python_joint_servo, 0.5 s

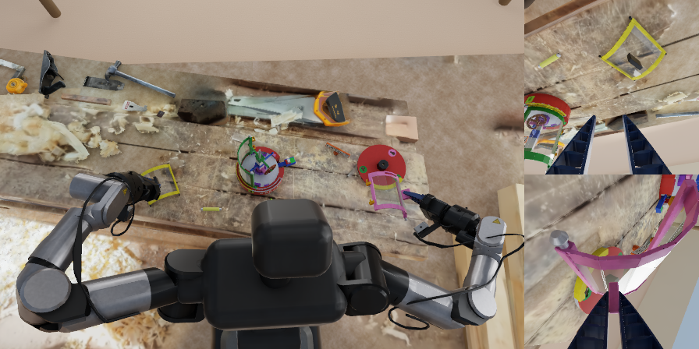R joints 37 -69 -28 -76 39 -70 -112, 258 -496 118, 61 53 -59, 28 55 78, 10. L joints -49 130 -54 -129 -60 -44 106, 307 357 221, 31 -15 -94, 50 87 3, 32. Camera -14 33 1271, 30 -2 -95, -5 -100 1
right.servo_j([0.643, -1.208, -0.484, -1.325, 0.686, -1.219, -1.961])
right.gripper.move(0.010)
left.servo_j([-0.859, 2.271, -0.945, -2.243, -1.052, -0.768, 1.847])
left.gripper.move(0.032)

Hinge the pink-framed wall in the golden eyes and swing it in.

right.servo_j([0.657, -1.391, -0.418, -1.538, 0.656, -1.129, -1.609])
right.gripper.move(0.000)
